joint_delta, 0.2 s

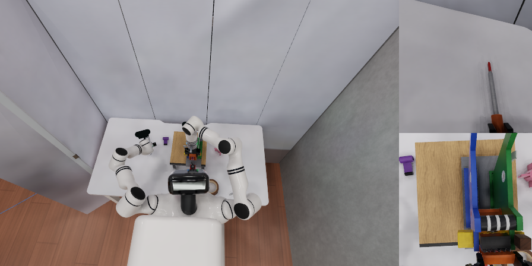R joints 120 87 4 51 -44 76 57, 334 16 267, 0 0 -100, -1 -100 0, 44. L joints -56 -81 -14 -58 -61 36 104, 481 333 44, 42 16 -89, 37 -93 1, 14. Camera -178 -48 1465, 48 2 -88, 6 -100 0

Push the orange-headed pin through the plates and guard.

R500500500500500500500456 L497599517309656527417486
